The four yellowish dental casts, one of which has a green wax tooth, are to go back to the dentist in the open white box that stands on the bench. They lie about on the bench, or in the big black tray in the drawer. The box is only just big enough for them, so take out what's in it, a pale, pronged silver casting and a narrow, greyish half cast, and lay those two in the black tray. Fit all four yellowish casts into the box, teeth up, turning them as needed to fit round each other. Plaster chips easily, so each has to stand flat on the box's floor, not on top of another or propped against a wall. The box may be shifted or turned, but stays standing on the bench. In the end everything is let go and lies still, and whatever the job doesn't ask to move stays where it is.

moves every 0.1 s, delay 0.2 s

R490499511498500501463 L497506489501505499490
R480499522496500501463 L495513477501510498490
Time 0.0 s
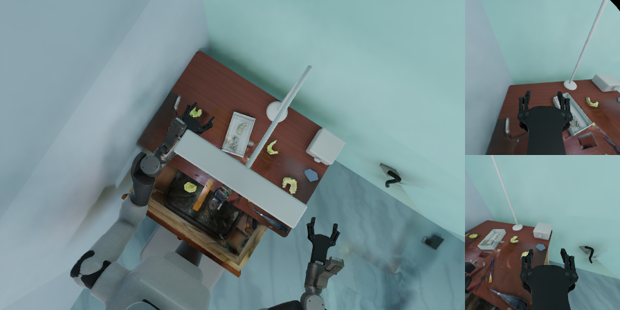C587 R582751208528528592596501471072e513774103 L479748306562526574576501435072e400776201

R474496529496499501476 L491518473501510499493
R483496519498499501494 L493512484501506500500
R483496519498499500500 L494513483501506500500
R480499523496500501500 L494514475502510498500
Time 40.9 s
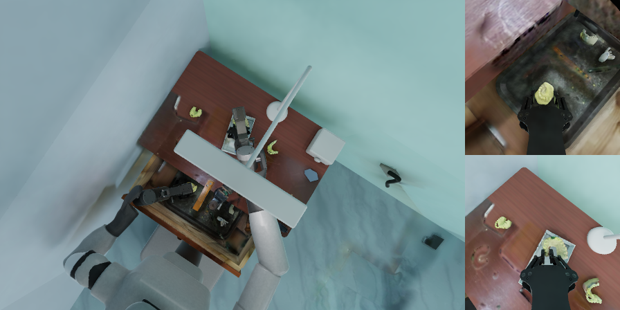C587 R506787299489581557598500519012e529719184 L453836233556582511519500402049e361765169

hold
R500509501
R500517501
R500521499
R500517499
R500513499
R499511499
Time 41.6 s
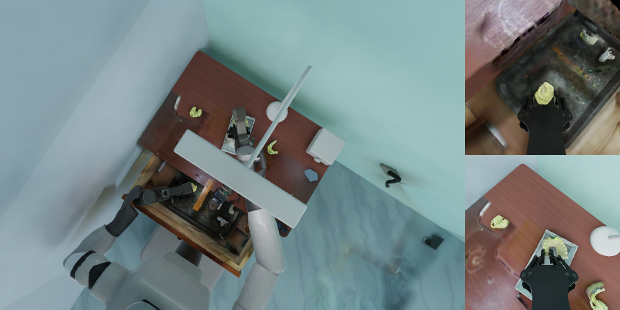C587 R506792299489581557598500519012e527721185 L453836233556582511519500402049e361765169

R499510499
R500510499
R500507499
R499505500
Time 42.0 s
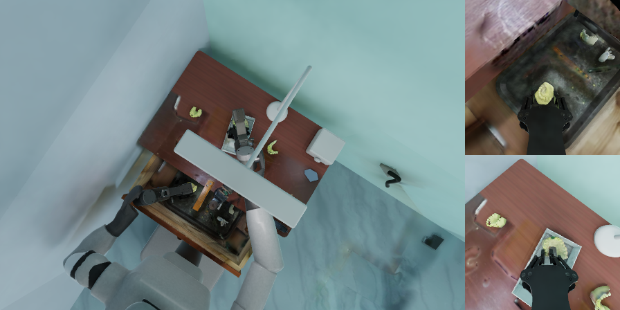C587 R506795299489581557598500519012e526722185 L453836233556582511519500402049e361765169

R498504502
R499505501
R500506500
R500505499
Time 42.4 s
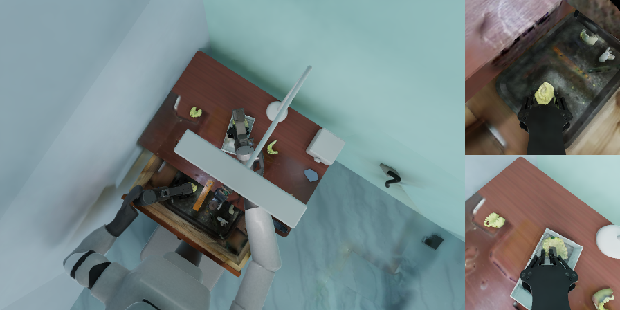C587 R506797300489581557598500519012e524723185 L453836233556582511519500402049e361765169

R499503499
hold
hold
hold
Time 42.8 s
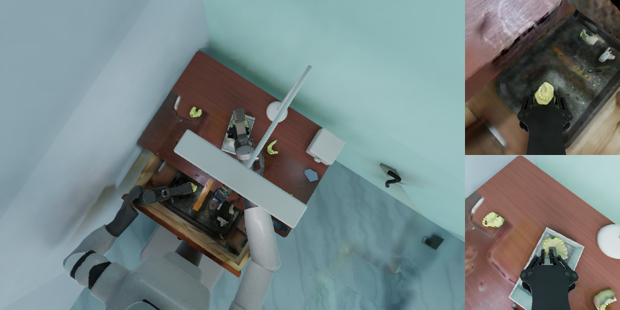C587 R506798300489581557598500519012e524723186 L453836233556582511519500402049e361765169

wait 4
R500501499499500500514
hold
hold
R500499500500500500493
R500499500500500500491
R500500500500500500494
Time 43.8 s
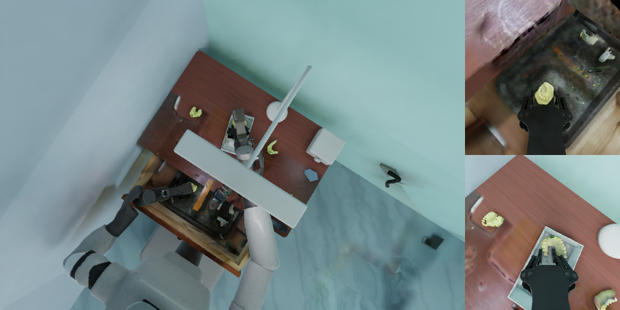C587 R505798300489582557598500519023e523723186 L453836233556582511519500402049e361765169

hold
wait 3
R500489500 L500487500
R500478500 L500474500
R500470502 L501456504503498493490
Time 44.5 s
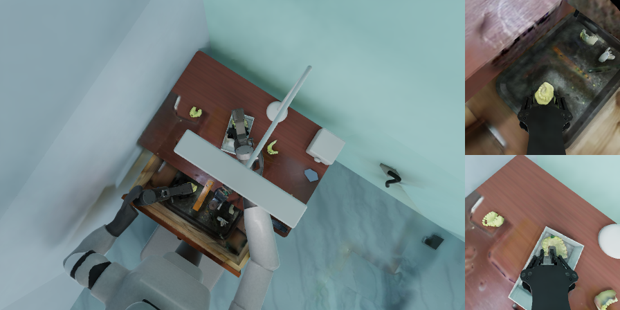C587 R505798299489582556598500519016e524723186 L453836233556582511519500402049e361764169

R499471502 L500448505505496488490
R503478499500500500519 L497453503504496487490
R506486496499501500519 L498459501503498487490
R508490495499501500511 L498465501503498488490
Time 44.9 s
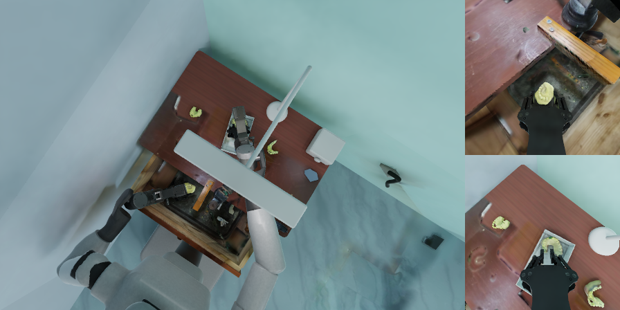C587 R506788299489582556598500519020e527719185 L453820233564575515523500403049e358760163

R509493494499501500500 L501464501503500488490
R513497492498501499500 L503462501502502488490
R514499491497501499500 L503461502502502488490
R514499491497502500500 L507466512503499490490
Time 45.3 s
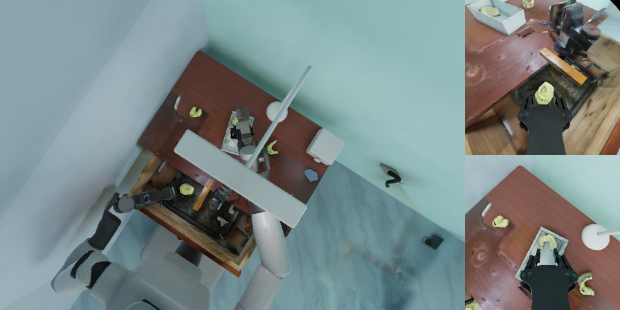C587 R511785296491584554598500517034e532717183 L453803233578560517523497403049e357756156

R515499491498502500500 L511471521504497492490
R515499491498502500500 L514471524505498492490
R514499491498502500500 L517477527504498495490
R514499491498502500500 L519484530503497497490
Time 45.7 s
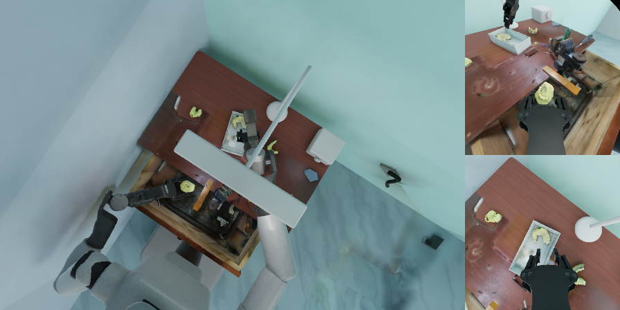C587 R516785293492586551599500515034e535716181 L456793237584550520524498403049e358758156

R514500491497502500500 L522485531503497497490
R514500491497501500500 L523488530
R515500491498501500500 L524490529501499500490
R517501490498502499500 L524491530
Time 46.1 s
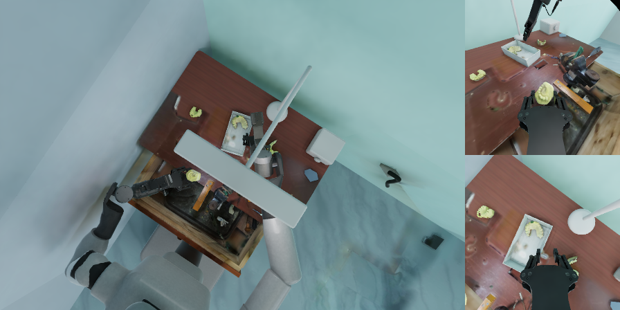C587 R523785288494588547599500512034e539715179 L464787250585546525529499404049e365766167

R515501490497502499500 L526489528501500501490
R514501490497502500500e506491497 L527489526501501502490
R515501491497502500500e506490496 L529486524501501502490
R518501491497502499500 L530486522500502503490
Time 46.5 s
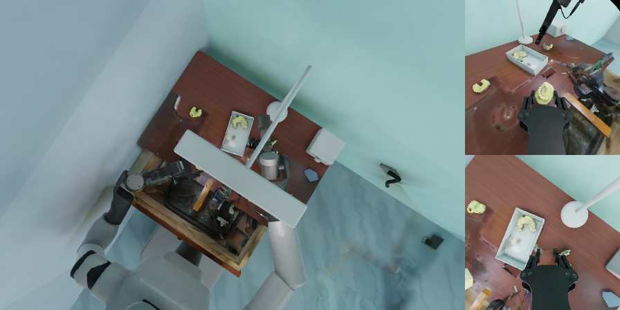C587 R528786284495589544600500510034e541715177 L473786260584549525530499404049e371771181

R516501490498502500500 L532484520499503503490
R516501490498502500500 L531484520499503504490
R515502490497501499500 L531488521499504506490
R514502491497501500500e504490498 L531492522499505509490
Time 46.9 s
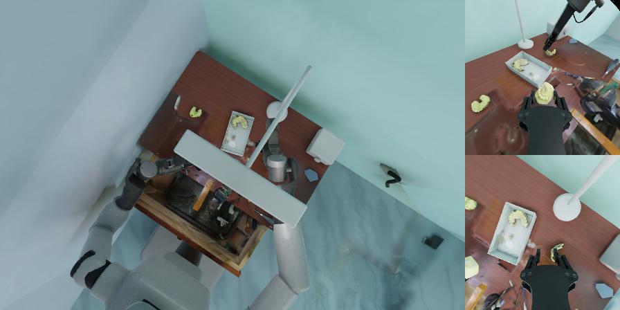C587 R535786280497591541600500507034e544712175 L484783268581554522527498404049e380773198

R517502490497502500500e504489497 L530493523499505510490
R513500495 L529494524500506510490
R504499499 L528498525500506510490
L525499524500504510490
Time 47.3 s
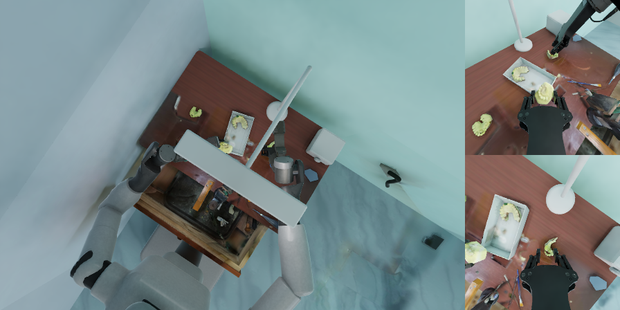C587 R541787276498593537600500505034e545710174 L498782278573567513520497402049e392766220

L517497516500502507490
Re499491501 L515496512500502505490
Re499489501 L514499512500502505490
R503500500 L513498511501501504490
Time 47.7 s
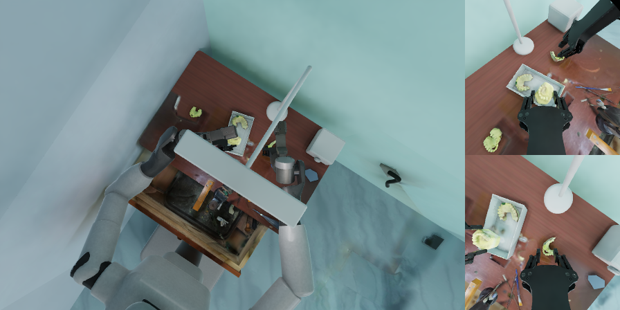C587 R541787276498593537600501505034e545709174 L504783284566575510517498401049e401759232

L511498509501501504490
L510498507500501503490
L508497506500501502490
L507497505
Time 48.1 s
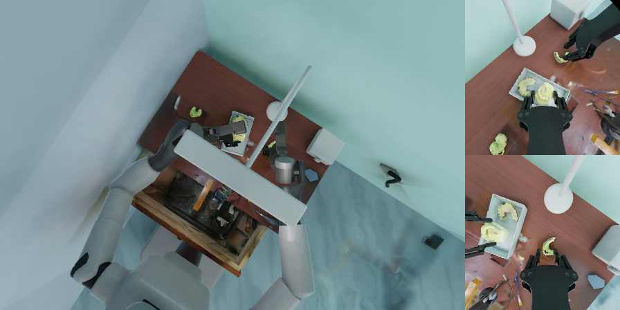C587 R541787276498593537600500505034e545707175 L509784288561579509515499401049e407753237

Re498490501 L507497505501501502490
Re498490502 L507498505
R503500499 L507497505500501502490
R500500500 L504497503
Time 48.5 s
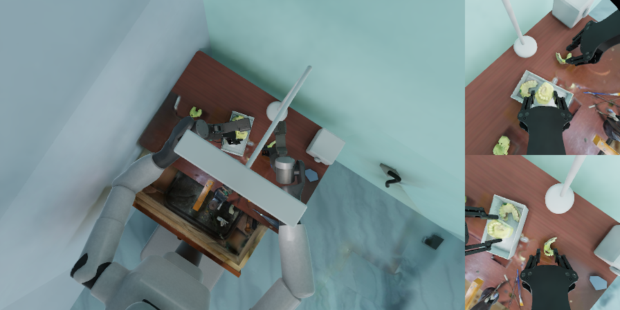C587 R541787276497593537600501505034e545706175 L511785290558581508515499401049e410750239

L503495502
L502496500
L502496500
L502496500
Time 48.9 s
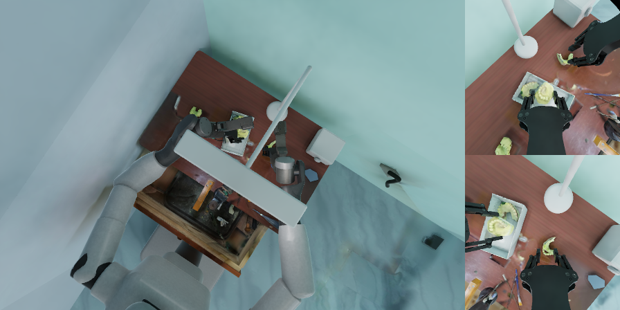C587 R541787276498593537600500505034e545705175 L512785291556582507514499401049e412748240

L502496500
L501498500
L501498500
hold
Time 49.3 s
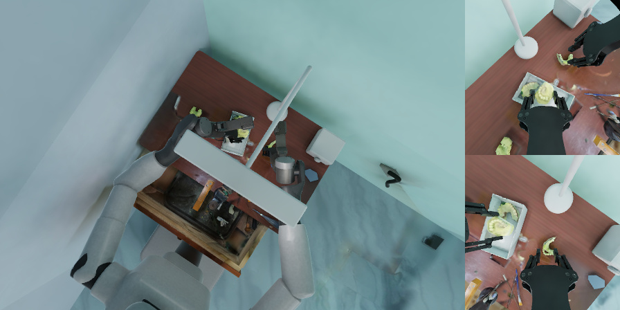C587 R541787276498593537600500505034e544704175 L512785292557582508514499401049e413748240

L499502500
L498506500
L498515500
L498520501
R500510500 L498524500
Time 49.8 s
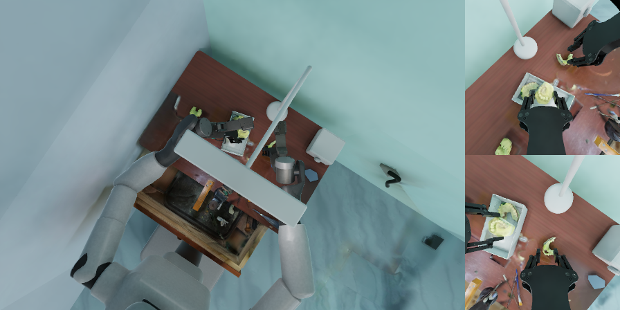C587 R541787276498593537600500505034e544705175 L512786291557582508513500401049e412749240

R500518500500501500500 L499522500
R500517498 L499516500
R501513499 L500509501
R501512500 L501505502
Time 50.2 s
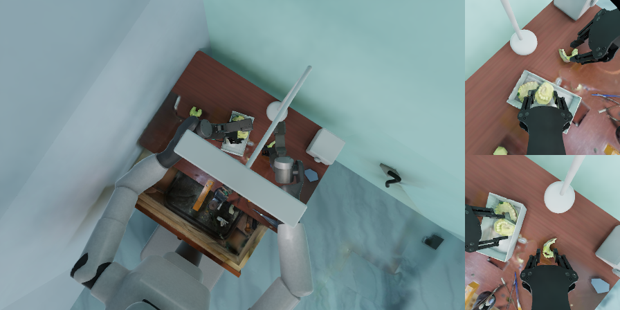C587 R541791276498593537600501504034e544706176 L512794291557582508513500401049e413751238

R500513498 L501503503
R500508499e498499501 L501501503
R501507499e498498502 L500501502
R502506499 L500502501
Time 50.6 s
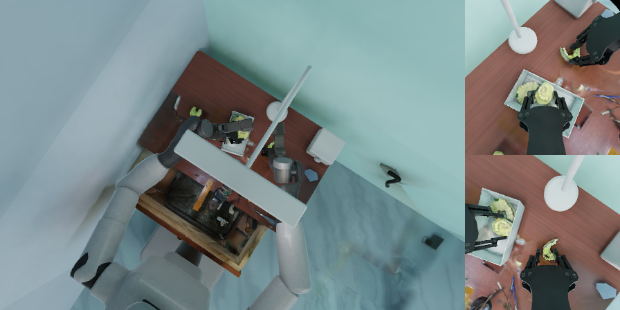C587 R541795276498593537600501504034e543709176 L513796292557582507513500401049e413752237

R501507499 L499503501
R500508500 L499503501
R500508499 L499503500
R501505499500500499475 L499502500
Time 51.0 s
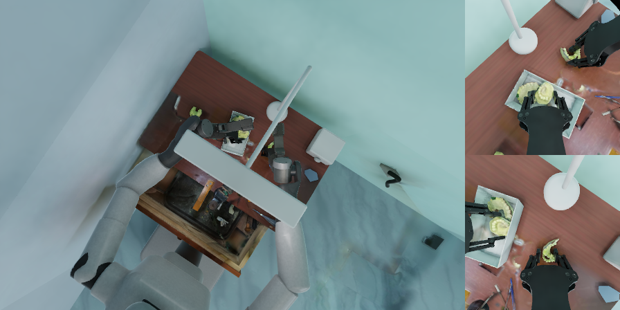C587 R541797276498593537600500504034e542709177 L513796292557582508513500401049e414752237

R501502499500500499475
R500501499500500500485
R500501499500500500491
R501501499500500500491
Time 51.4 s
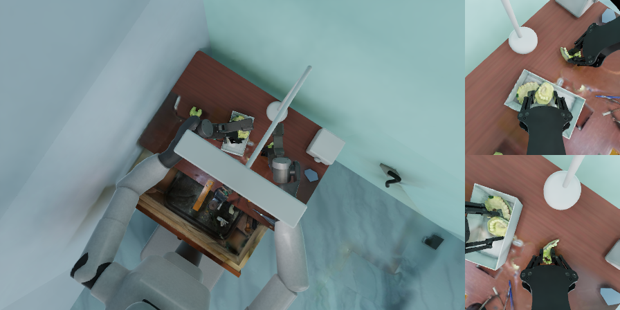C587 R541799277499593538600500504019e542709177 L513796292557582508514500401049e413752237

R500501499500500500491
hold
hold
hold
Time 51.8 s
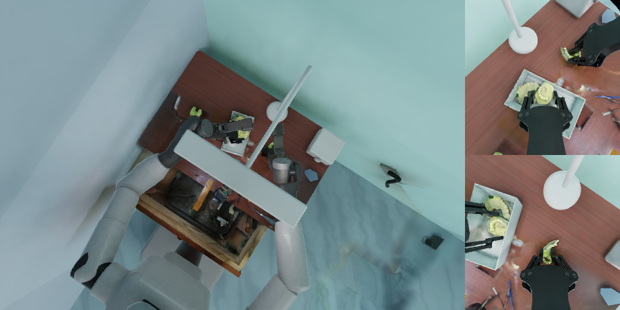C587 R541799277499593538600500504019e542709177 L513796292557582508514500401049e413752237

hold
L500501500500500500514
hold
hold
L500499501500500500492
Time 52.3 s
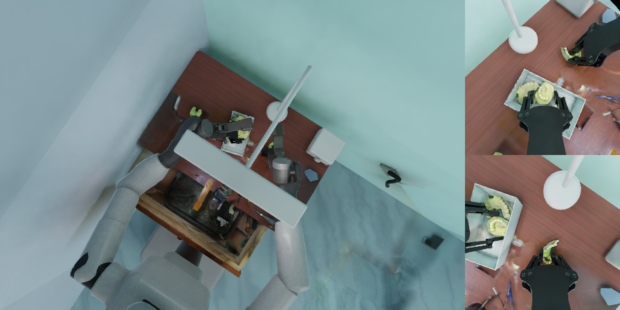C587 R541799276499593538600500504019e542709177 L513797292557582508514500401056e413752237

L500499501500500500491
L501499500500500500494
hold
hold
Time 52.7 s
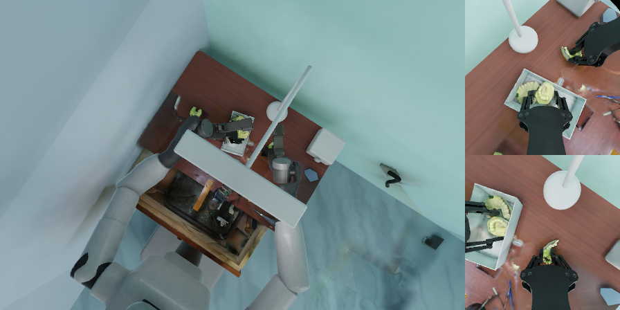C587 R541799276499593538600500504019e542709177 L512797292557582508514500401053e413752237

hold
L500489500
L500478500
L500471502
L500472502
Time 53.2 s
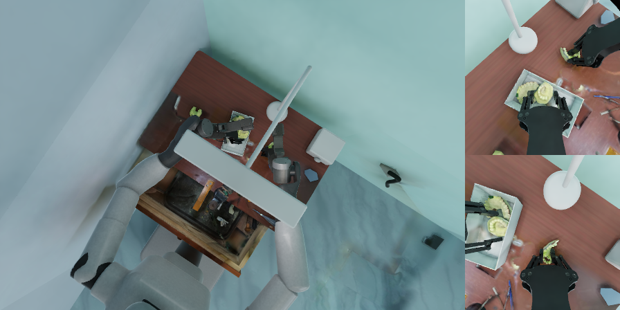C587 R541799276499593538600500504019e542709177 L513794292557582507514499401053e414751238

L492477512499500501500
L485482523498500502500
L484488524498499503500
R500492500 L482495523499497505500
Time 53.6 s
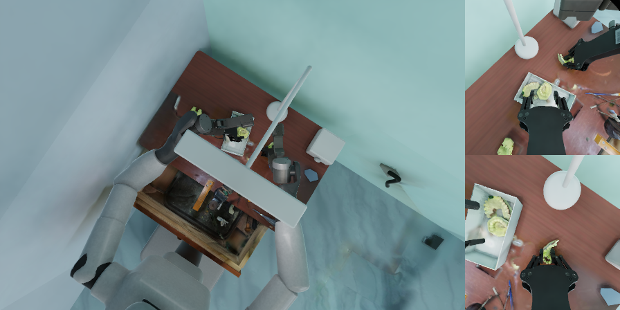C587 R541799276499593538600500504019e542709177 L511784294556583505513497401053e413746242

R500483500 L477500525500496507500
R501476501 L474502528500495508500
R495469504501503500490 L472501526499496509500
R488467504501505500490 L471500523498498510500e500469513
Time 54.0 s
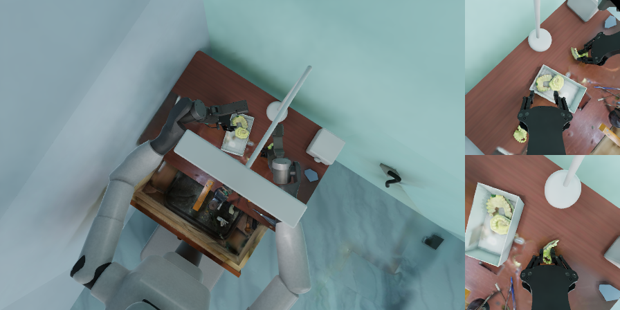C587 R541796275498593537600500504019e543708176 L503783304549587506518497402053e413738246

R482466506501505500490 L470499524498498510500e503466512
R476476506501508500490 L465501522498497512500
R467484506501511500490 L464502516496498512500
R464489505501510500490 L469502512496499511500
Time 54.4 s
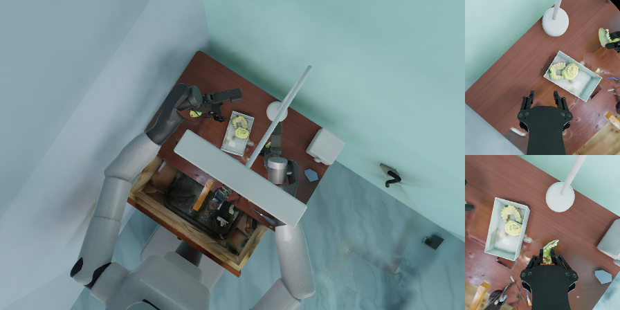C587 R536785276502593537600500495019e544703176 L491783313536593504521496402053e415727251

R465493505501510500490 L469503507498497511500
R466497505501511500490e488517509 L469505501499496511500
R467498504501509500490e488523508 L471506500499496511500
R476498503501505502490 L481503502500498507500
